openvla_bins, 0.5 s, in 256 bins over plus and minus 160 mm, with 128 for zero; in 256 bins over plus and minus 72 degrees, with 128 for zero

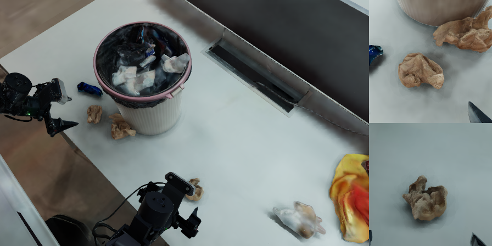R -10 200 787, 43 -17 89, 79 54 -29, 87. L -345 -35 914, 66 7 75, 39 81 -43, 87. Camera 866, 0 -47 -88

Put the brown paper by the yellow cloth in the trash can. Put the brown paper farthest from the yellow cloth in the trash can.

132 127 137 128 128 128 255 131 129 133 128 128 128 255
